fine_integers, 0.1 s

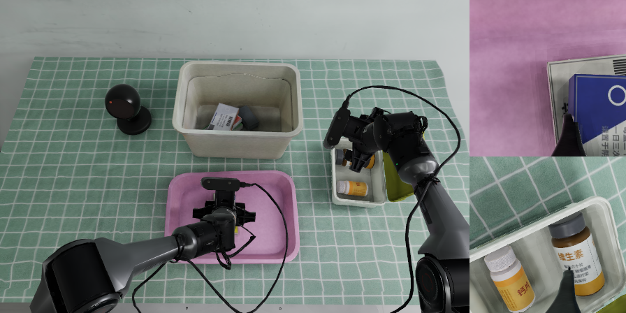R 405 -286 167, 40 -3 -92, 84 -38 38, 57. L 285 22 44, 50 -3 -87, -6 -100 -1, 43. Camera 5 -3 862, 46 0 -89, 0 -100 0
40535,-28610,16674,23738,15759,4633,5735,28521,2152,4372,30216,-983,8118,4272

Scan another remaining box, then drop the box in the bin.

40523,-28584,16690,23753,15765,4648,5690,28587,2284,6238,30192,-946,8096,3680
